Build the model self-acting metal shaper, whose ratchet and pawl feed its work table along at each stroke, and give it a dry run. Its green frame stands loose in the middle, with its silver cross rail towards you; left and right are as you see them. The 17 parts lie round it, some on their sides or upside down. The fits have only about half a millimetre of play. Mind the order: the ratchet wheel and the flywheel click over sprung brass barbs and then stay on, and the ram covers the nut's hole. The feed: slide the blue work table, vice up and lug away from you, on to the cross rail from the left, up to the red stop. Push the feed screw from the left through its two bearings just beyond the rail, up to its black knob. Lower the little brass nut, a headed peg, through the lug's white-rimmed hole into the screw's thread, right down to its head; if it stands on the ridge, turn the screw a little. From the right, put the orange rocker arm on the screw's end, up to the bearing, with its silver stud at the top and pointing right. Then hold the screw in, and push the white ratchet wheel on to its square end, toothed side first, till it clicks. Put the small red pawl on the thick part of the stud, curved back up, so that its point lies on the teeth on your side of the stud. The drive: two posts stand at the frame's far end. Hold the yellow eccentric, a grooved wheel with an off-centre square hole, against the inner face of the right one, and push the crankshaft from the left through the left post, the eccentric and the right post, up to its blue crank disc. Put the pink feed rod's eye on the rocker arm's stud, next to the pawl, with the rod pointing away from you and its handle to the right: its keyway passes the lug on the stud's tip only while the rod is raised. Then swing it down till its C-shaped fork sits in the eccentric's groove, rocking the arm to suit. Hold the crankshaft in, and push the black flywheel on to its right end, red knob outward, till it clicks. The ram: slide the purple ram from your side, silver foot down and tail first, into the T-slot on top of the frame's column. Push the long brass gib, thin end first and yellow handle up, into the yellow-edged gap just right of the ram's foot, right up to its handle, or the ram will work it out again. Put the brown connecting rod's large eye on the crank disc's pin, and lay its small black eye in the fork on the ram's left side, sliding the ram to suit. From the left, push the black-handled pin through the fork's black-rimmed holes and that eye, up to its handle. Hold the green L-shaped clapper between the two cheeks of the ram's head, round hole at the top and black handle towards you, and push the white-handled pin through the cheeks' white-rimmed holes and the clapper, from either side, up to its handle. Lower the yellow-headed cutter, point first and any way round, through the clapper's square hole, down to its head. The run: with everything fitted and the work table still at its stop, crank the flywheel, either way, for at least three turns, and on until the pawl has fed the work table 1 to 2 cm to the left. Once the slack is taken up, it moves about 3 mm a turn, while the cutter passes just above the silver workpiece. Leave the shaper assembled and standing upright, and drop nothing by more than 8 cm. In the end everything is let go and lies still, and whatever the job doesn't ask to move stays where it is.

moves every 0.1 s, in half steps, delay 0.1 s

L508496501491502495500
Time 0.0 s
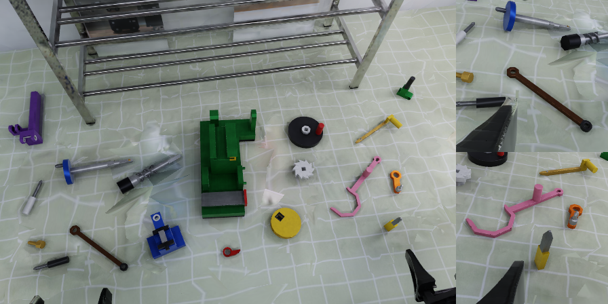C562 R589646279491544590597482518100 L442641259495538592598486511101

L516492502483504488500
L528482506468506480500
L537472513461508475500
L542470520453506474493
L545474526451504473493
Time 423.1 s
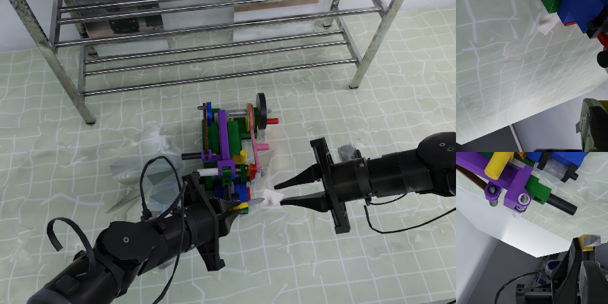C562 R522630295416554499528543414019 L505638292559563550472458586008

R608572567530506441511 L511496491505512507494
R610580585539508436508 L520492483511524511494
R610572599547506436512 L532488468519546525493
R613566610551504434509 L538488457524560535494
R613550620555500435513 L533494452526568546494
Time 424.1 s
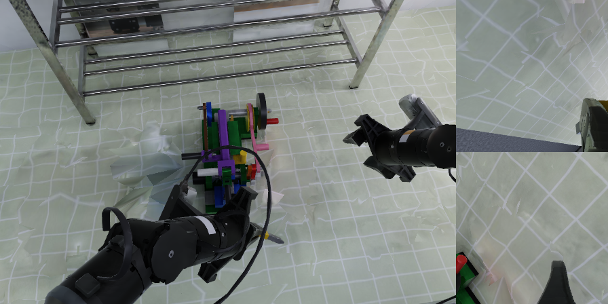C562 R565651329479586546570546445056 L512637282553579531547442567008

R528444623571462453500 L460508527537544571493
R507436614570456455500 L454498540541538572494
R479430600568448458500 L452484558545532570494
R460428588565442462500 L455472569549528571494
R435434566563434466500 L461454582555524570493
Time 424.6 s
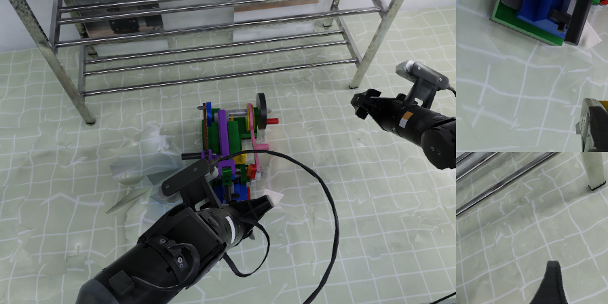C562 R570643350486564575593535488060 L504636288523588541586462533008

R417440546558430471500 L466442588560522568493
R401452519551424476500 L478436588560516562494
R393462500545420480500 L489436585559514556494
R389478473539416483500 L494474560543508538493
R387490453532412484500 L495512538527504522493
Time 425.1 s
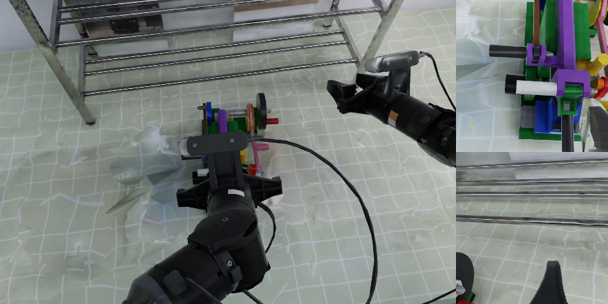C562 R555635356457542580590511543060 L501626305497570571599494509008

R394506428524410489500 L494522517513500510493
R401516410517410490500 L495518505505500505493
R419526395509412491500 L498506502
R436530387503416492500
R456526402499432494500
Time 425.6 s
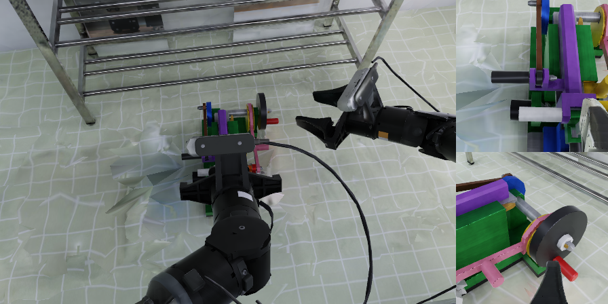C562 R537639340421540547549496587060 L500628308494564576600499509008

R470520417496446497500
R482508451498468500500
R491500477498484502500
R493494493499492504500
R494492497499496504500
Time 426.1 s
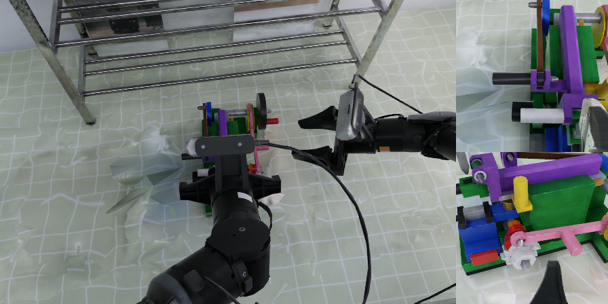C562 R533643327413543523524496597060 L500628308494564577600500508008

R494492499499496504500
R494494497499496504500
R496496497
hold
hold
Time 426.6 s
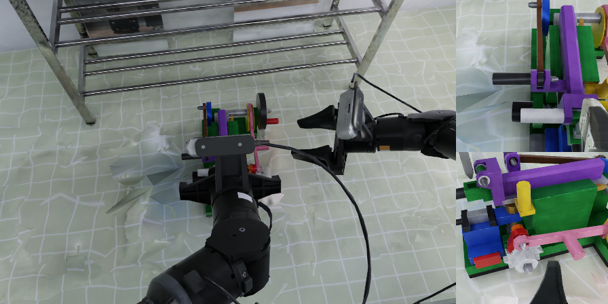C562 R532642327412542522523497597060 L500628308494564577600500508008

hold
hold
L502504500500502500509
L504506501
L504508501
L502508500
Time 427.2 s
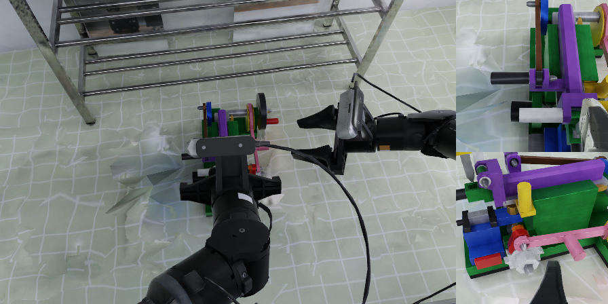C562 R532642327412542521522497597060 L500629308494564577600500507008

L500510500
L500510500
L500510500
L500508500
L500508500
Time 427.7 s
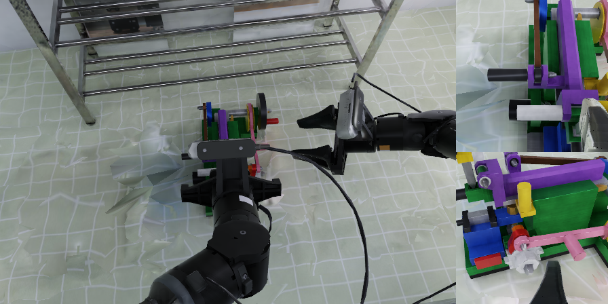C562 R532642327412542521522497597060 L500631308495564577600500507008

L500508502
L500508502
L500508502
L498506502
L498508502
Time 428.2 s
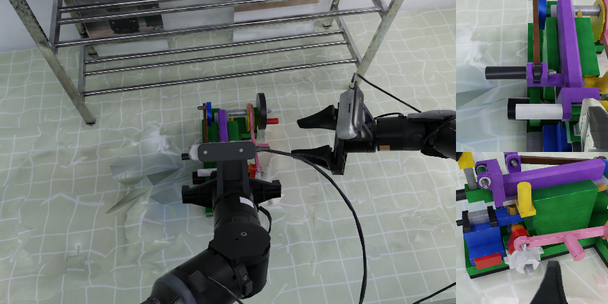C562 R532642327412542521522497597060 L501632308495564577600500507008

L498508502
L498510502
L498512502
L497512504
L497514504
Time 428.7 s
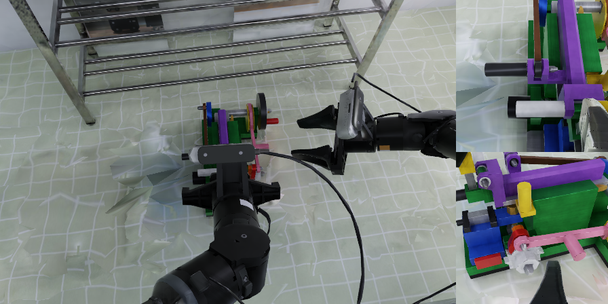C562 R532642327412542521522497597060 L500634308495564577600500507008

L497514504
L497514504
L497514504
L497512504
L497510504
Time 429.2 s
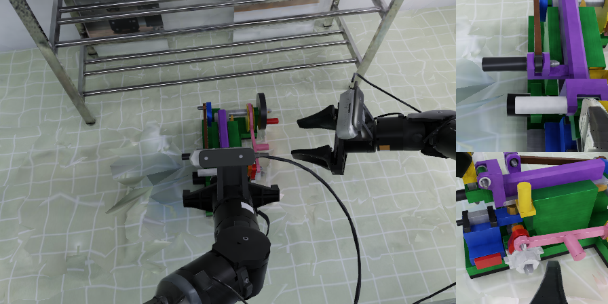C562 R532642327412542521522497597060 L500636308495564577600500507008

L498508502
L498508502
L498508502
L498508502
L498508502
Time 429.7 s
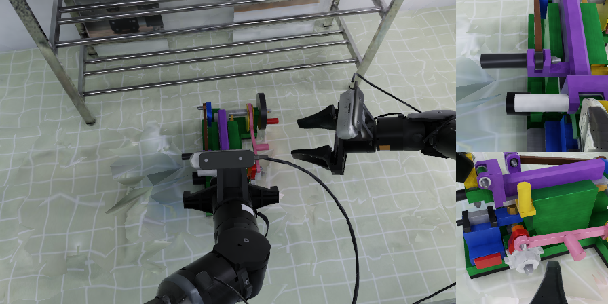C562 R532642327412542521522497597060 L500637308495563577600500507008

L498506502
L498506502
L498506502
L498504502
L498504502
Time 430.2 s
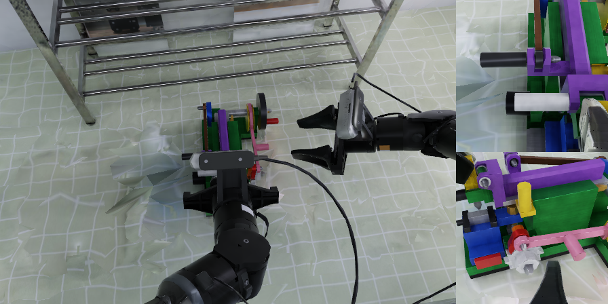C562 R532642327412542521522497597060 L500638308495563577600500507008

L498504502
L498504502
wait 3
L500500500500500500514
L500496500502500500509
L500494500
L498488502
